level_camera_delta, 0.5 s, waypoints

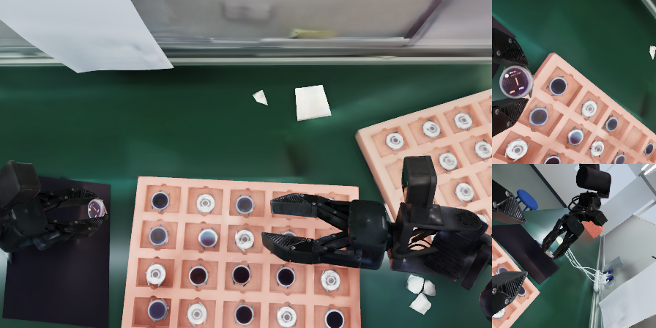R 47 501 36, -96 25 13, 26 58 77, 60. L -276 639 69, 48 85 20, 50 -8 -86, 41. Camera 785, 2 97 24, 100 -2 0

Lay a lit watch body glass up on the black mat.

R517507486554507502501 L417572510477492550489
